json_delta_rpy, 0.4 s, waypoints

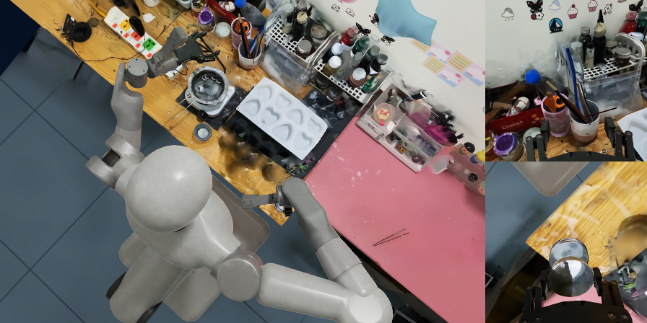R 251 -186 90, 0 0 -100, 64 77 0, 56. L 457 322 236, 92 -25 -29, -27 -96 -2, 70. Camera 62 -170 1487, 14 13 -98, 66 -75 0

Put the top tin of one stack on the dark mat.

{"right": {"position": {"x": 40.4, "y": 110.2, "z": -13.0}, "rotation": {"roll": 0.0, "pitch": 0.1, "yaw": 0.2}, "grip": 0.71}}
